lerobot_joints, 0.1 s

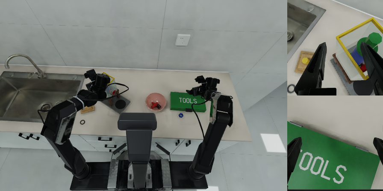R joints -13 113 -74 -1 21 -20, 491 -379 120, 68 21 -70, 28 -96 -1, 98. L joints -28 96 -77 12 48 -29, 426 262 283, 79 39 -48, 45 -89 1, 49. Camera -95 -14 981, 52 -1 -85, 0 -100 1
{"right_j1.pos": -13.0, "right_j2.pos": 113.0, "right_j3.pos": -74.0, "right_j4.pos": -1.1, "right_j5.pos": 21.3, "right_j6.pos": -20.0, "right_grip.pos": 93, "left_j1.pos": -28.4, "left_j2.pos": 95.6, "left_j3.pos": -77.5, "left_j4.pos": 12.0, "left_j5.pos": 47.7, "left_j6.pos": -29.1, "left_grip.pos": 46}

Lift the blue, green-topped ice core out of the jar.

{"right_j1.pos": -16.7, "right_j2.pos": 114.9, "right_j3.pos": -73.0, "right_j4.pos": -7.8, "right_j5.pos": 23.2, "right_j6.pos": -17.6, "right_grip.pos": 93, "left_j1.pos": -29.1, "left_j2.pos": 94.5, "left_j3.pos": -75.2, "left_j4.pos": 6.8, "left_j5.pos": 44.8, "left_j6.pos": -24.2, "left_grip.pos": 48}
